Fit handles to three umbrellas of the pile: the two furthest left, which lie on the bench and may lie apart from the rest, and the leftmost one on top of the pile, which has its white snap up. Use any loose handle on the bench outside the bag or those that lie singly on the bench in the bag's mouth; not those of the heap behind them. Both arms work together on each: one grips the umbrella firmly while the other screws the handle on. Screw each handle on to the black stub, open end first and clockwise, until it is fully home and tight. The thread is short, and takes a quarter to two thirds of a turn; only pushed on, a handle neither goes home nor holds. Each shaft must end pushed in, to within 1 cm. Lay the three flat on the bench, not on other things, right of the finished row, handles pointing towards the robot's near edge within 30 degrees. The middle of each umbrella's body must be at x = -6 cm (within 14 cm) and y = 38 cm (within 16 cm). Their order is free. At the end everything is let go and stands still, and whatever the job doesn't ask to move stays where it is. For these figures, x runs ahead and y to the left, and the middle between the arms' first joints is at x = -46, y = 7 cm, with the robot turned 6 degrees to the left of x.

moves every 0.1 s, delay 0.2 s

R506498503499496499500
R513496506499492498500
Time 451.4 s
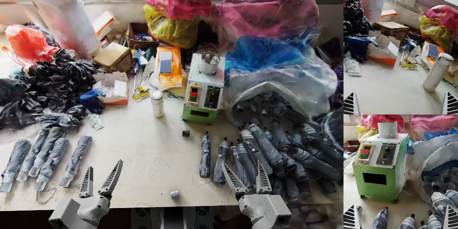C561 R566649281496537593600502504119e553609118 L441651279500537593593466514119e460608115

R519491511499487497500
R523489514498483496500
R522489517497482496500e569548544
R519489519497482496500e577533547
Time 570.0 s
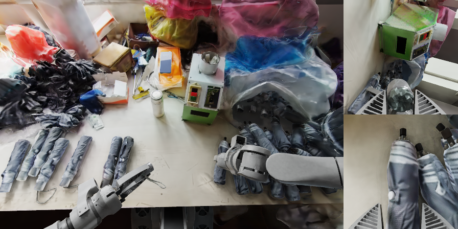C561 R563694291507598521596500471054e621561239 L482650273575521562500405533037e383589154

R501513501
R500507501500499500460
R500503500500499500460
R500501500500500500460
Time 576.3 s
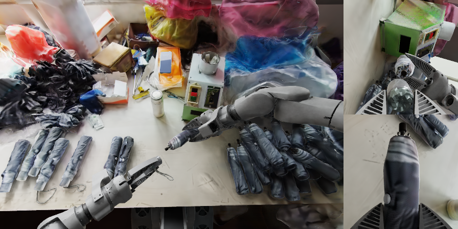C561 R519667312446584504447463576048e613559249 L490656282578521559499406535037e381594169

L508500517e502512511
L507500515e503513508
L505498514
L504499511
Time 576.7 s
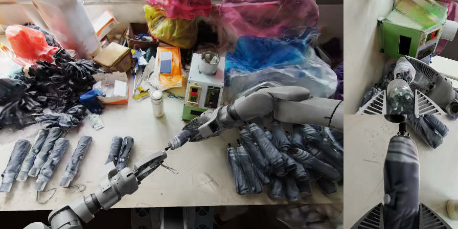C561 R519667312446584504447463576048e613559249 L494657287578521559499406534037e381597176

L502499509
L502500508
L502501507
L502500507
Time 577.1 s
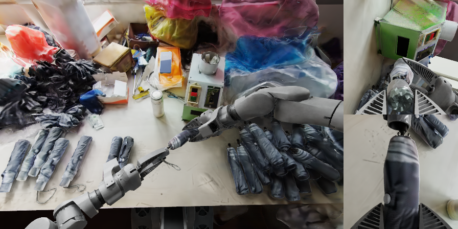C561 R519667312446584504447463576048e613559249 L496657289578521559499406534037e381600178

L502500507
L502500506
L501500505
L499500504
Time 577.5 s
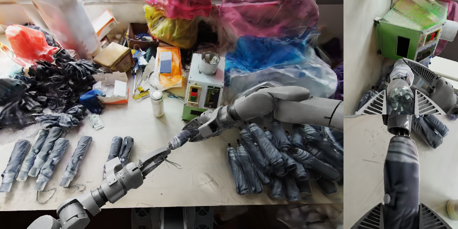C561 R519667312446584504447463576048e613559249 L498657291578521560499406534036e382602179

L499500503
L498500502
L499500502
L499500502
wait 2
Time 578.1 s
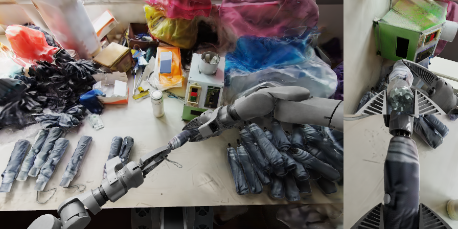C561 R519667312446584504447463576048e613559249 L497657292577521560500406533036e382602180

hold
L500500502
L502500504
L502501505503501502490
L501500505505501504490
R499499499 L501498503507502505490
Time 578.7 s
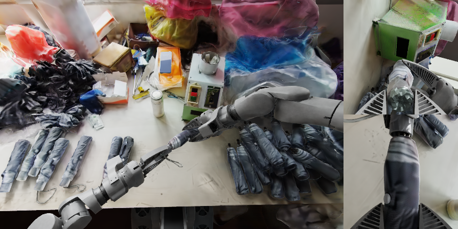C561 R519667312447584504447463576048e613559249 L498658293577521560502405532036e382602181

R498499498 L502497501509502506490
R498499498 L502498499512503507490
R498499498 L502499498513503508490
R498499498 L501501498513504510490
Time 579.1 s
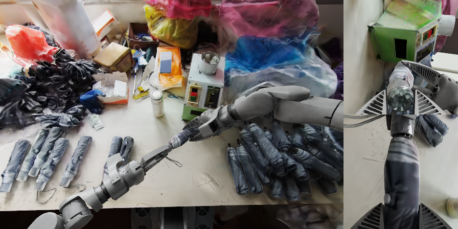C561 R520667313447585504447463576048e613559249 L498658293577521560512403519036e382602182

R497499498 L500502499514504511490
R497499498 L500502501515504511490e501502499
L500502502515504510490e501504499
L500500503515504510490
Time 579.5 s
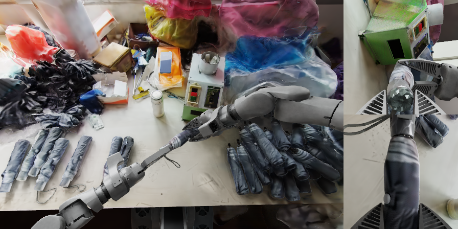C561 R519667312447585504447463576048e613559249 L498659293577522560528404498036e382602182

R498499498 L499499503515504511490
R498499498 L499497501515504511490
R498499498 L500496501515503511490
R498499498 L501496500515503510490
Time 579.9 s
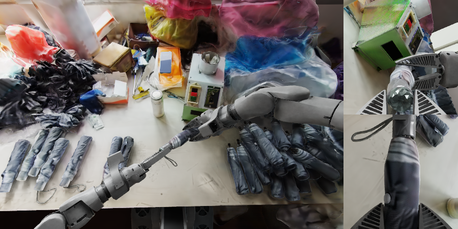C561 R519667313447585504447463576047e613559249 L498659294577522560543413476036e382602183

R499499498 L502497499515504510490
R499500498 L502498500515504510490e502505497
L501499501515504511490e502506496
L501499501515504511490
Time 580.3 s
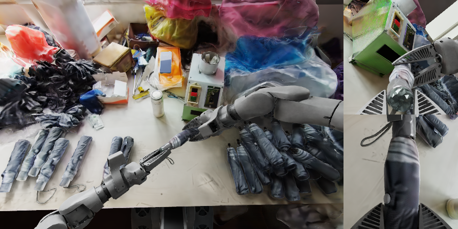C561 R519667312447584504447463576047e613559249 L498659294577522560555429456036e382602183

R499499498 L500499501516504511490
L500498501516504511490
L500498501516505511490
L500499501516505511490
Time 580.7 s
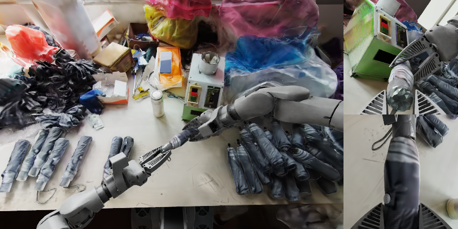C561 R519667312447584504447463576047e613559249 L498659294576522561562450439036e382603183

L500499502516504511490
L500499502516504512490e501504498
L499499502516504512490e501504497
L499499501516504511490
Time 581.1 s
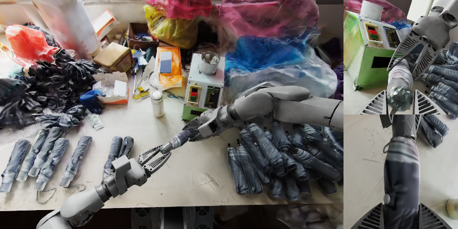C561 R519667312447585504447463576047e613559249 L498659295577522560564477427036e382603184

R499500499 L499499501516504511490
R499500499 L499499502516504511490
L499499502516504512490
L499499503516504512490
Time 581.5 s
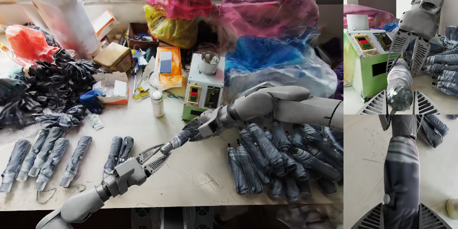C561 R519667312447584504447463576047e613559249 L498659295577521561561506421036e382603184

L499499502515504512490
L499499502516504512490e501503498
L499499502516504512490e502505497
L499499502515503511490
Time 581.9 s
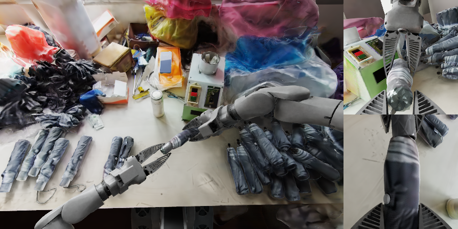C561 R519667313447584504447463576047e613559249 L498659295577522560552535422036e382603185

R499500498 L499499501516503511490
R499500498 L498499501516504511490
R499500498 L499499501516504511490
L499499502516504512490
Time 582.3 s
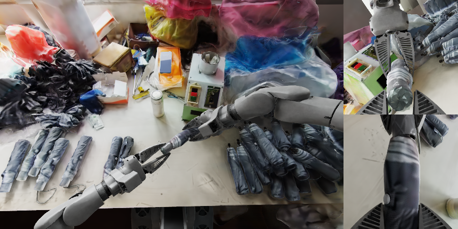C561 R519667313447584504447463576047e613559249 L498658296576521561540560430036e382603185

L500499502515504512490
L500499502515504512490e501503498
L500499502516504512490e502505497
L500498502516504511490
